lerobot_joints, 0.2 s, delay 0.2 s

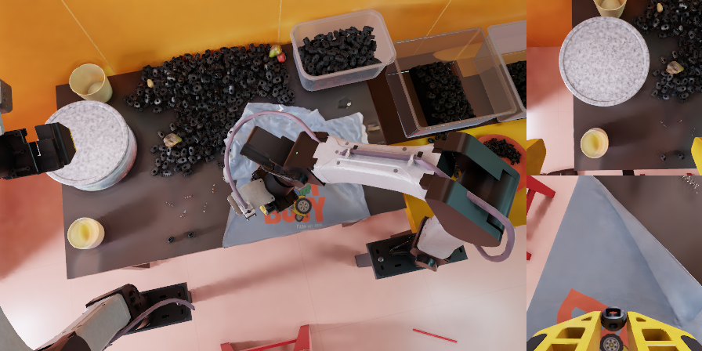R joints 52 102 62 -36 -20 -57, 174 8 53, -15 39 -91, 93 37 1, 15. L joints 12 76 97 -83 6 11, 276 350 319, 48 -1 -88, -1 -100 0, 94. Camera 19 37 834, 26 -6 -96, -20 -98 0
{"right_j1.pos": 51.9, "right_j2.pos": 102.5, "right_j3.pos": 62.1, "right_j4.pos": -36.1, "right_j5.pos": -20.3, "right_j6.pos": -57.1, "right_grip.pos": 16, "left_j1.pos": 11.7, "left_j2.pos": 76.4, "left_j3.pos": 96.9, "left_j4.pos": -82.8, "left_j5.pos": 6.4, "left_j6.pos": 10.9, "left_grip.pos": 100}

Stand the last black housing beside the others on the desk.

{"right_j1.pos": 55.1, "right_j2.pos": 105.3, "right_j3.pos": 59.3, "right_j4.pos": -17.8, "right_j5.pos": -31.3, "right_j6.pos": -46.0, "right_grip.pos": 10, "left_j1.pos": 11.7, "left_j2.pos": 76.4, "left_j3.pos": 96.9, "left_j4.pos": -82.8, "left_j5.pos": 6.4, "left_j6.pos": 10.9, "left_grip.pos": 100}
